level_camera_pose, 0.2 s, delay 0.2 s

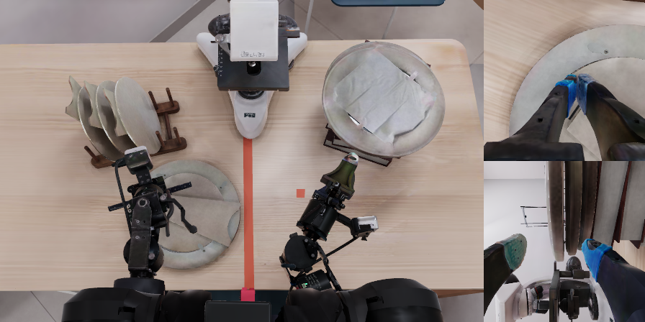R 193 834 296, 50 -1 86, 0 100 1, 51. L -201 951 282, -17 87 46, 95 1 32, 0. Camera 998, -1 94 34, 100 1 0
R548709324550499586500600501051 L450738321483587546595501532000

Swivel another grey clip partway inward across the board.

L453739333474583549588499548000
